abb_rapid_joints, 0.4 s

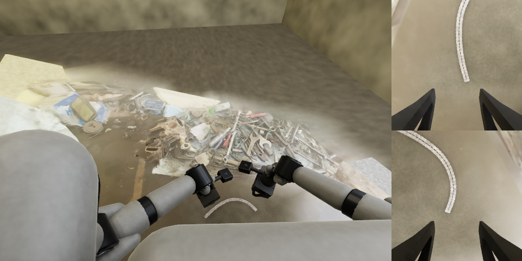R joints -7 41 -37 -100 -12 50 -40, 431 -186 129, 11 18 -98, 86 -51 0, 48. L joints -8 21 -51 -95 -13 60 -28, 404 7 129, 12 -23 -97, -90 -44 -1, 48. Torso joints 111. Base. Camera 61 59 840, 70 -1 -71, -2 -100 -1
T_ROB_R: MoveAbsJ [-6.7,40.9,-37.4,-99.5,-11.5,49.6,-39.8], vmax, fine, tool0;
T_ROB_R: g_MoveTo 47.8;
T_ROB_L: MoveAbsJ [-7.6,20.9,-51.4,-95.2,-13.1,60.3,-28.2], vmax, fine, tool0;
T_ROB_L: g_MoveTo 48.5;
Set_torso [110.9];
Set_base [0.0,0.0,0.0];

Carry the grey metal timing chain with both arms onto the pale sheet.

T_ROB_R: MoveAbsJ [-6.8,40.9,-37.4,-100.3,-11.2,49.9,-39.9], vmax, fine, tool0;
T_ROB_R: g_MoveTo 48.3;
T_ROB_L: MoveAbsJ [-7.7,21.1,-51.7,-95.7,-12.2,60.4,-28.2], vmax, fine, tool0;
T_ROB_L: g_MoveTo 47.9;
Set_torso [80.2];
Set_base [-0.1,0.0,0.0];
